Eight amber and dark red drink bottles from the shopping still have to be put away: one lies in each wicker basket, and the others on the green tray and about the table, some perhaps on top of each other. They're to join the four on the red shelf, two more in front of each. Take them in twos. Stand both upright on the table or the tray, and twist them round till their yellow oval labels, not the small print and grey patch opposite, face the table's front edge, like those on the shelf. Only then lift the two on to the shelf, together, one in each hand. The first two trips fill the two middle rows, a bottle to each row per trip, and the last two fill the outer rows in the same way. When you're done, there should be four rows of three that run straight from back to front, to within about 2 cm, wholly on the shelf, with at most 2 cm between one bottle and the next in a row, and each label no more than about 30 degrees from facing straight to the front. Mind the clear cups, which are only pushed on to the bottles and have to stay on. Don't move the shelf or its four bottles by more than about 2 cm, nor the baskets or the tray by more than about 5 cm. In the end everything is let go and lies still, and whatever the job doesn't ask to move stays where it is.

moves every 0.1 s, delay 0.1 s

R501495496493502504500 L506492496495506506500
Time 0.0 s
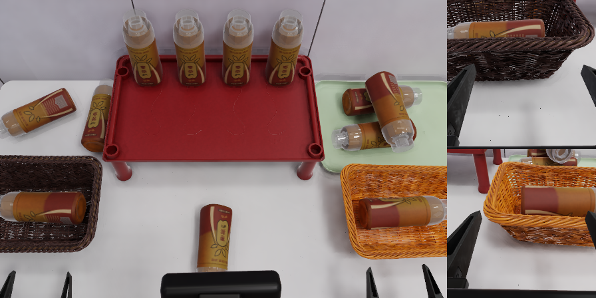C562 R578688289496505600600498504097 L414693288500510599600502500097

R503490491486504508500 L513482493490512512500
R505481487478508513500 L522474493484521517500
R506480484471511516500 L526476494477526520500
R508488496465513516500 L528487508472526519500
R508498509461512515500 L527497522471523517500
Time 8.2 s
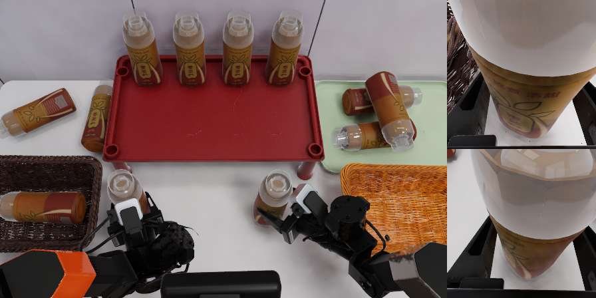C562 R521696326428535560564500577064 L449700327467535588594502535065

hold
R501505499 L499506500501500500490
R502509499500500499490 L499512500
R502512499 L499514500
R501513499 L499512500
R500508499499500499525 L500507500500500502524
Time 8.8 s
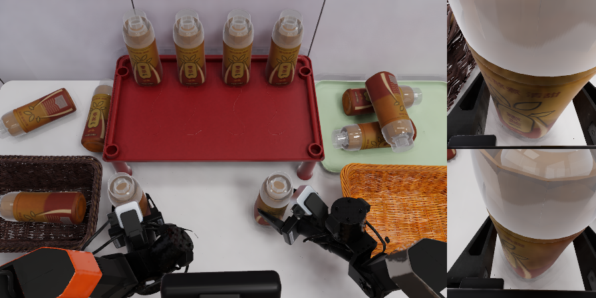C562 R521698326428534560564500577064 L449702327467534588594500535065

R501506499499500499525 L500504500499501502524
R501508498497500498517 L500506499498501502517
R502516496494500496500 L499508499497501501500
R502516496495500496500 L500509499497502502500
R503516495495500497500 L500507499498501502500
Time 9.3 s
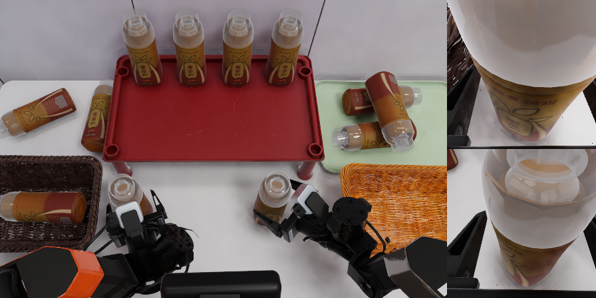C562 R520695327427530561564498577087 L449701327466532589593499536087

R502512496496500498500 L499504499
R501509497496500498500 L499503499
R501505499
R501496500500506501500 L505501487497506494500
R501488501502512502500 L510501474495511488500
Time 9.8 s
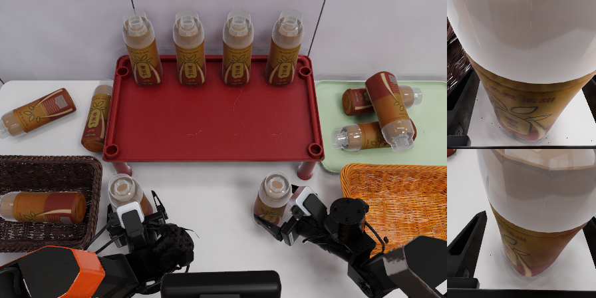C562 R522699326429535561565500576087 L450703327468534589594499534087

R499483498503513503500 L516486461492519484500
R499482498502513503500 L521473456490525481500
R499486498502510502500 L510452466494528483500
R497488499502507501500 L497438477498530488500
R498492500501504501500 L477442502505523498500
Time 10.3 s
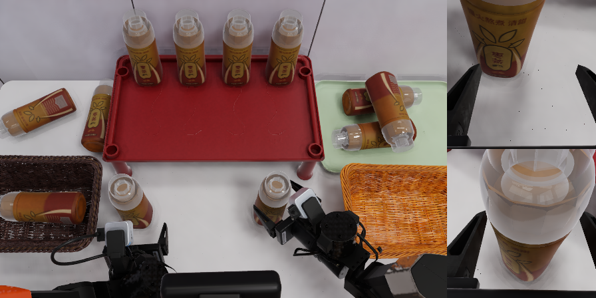C562 R522693327444532576581500559087 L458697310509552585599485498087

R498496499 L461449523510517506500
R500498500 L466471533510512506500
L477492533507513507500
L493506527504518506500
L502514521501521505500
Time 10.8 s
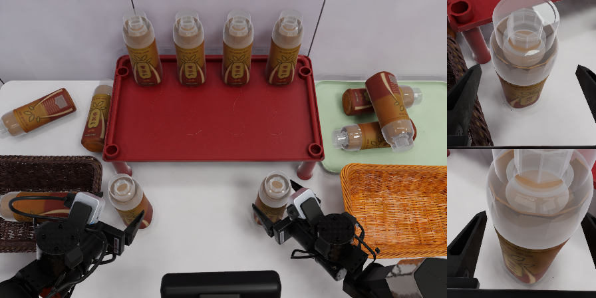C562 R522692327445531578582500558087 L451683319539546580590499457087

L505516517500519502500
L504517515499515501500
L502517512498510500500
L501515510497507499500
L499510507497503499500
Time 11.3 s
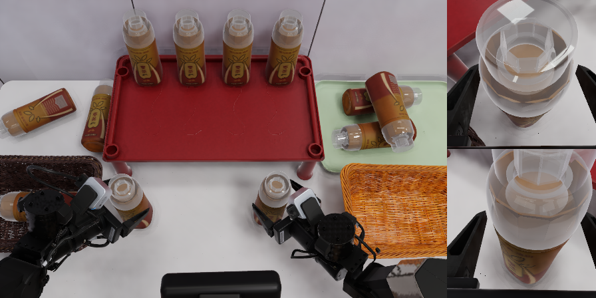C562 R522692327445531578582500558087 L454689324561546564572501431087

L498506505
L499501502
hold
hold
hold
R500500500500500500463 L499499501501500500462
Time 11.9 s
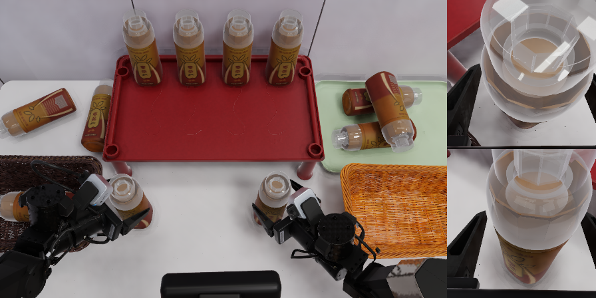C562 R522692327445531578582500558087 L454691325562548562571499430087

R500500500500500500463 L499500501501500500462
R500500500500500500476 L500500500500500500476
R500500500500500500487 L500500500500500501487
R500500500500500500488 L500500500500500500487
R500500500500500500488 L500501500500500500487
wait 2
R496489502501498502490 L507489502499501498490
R491477504501497505490 L513479505498503496490
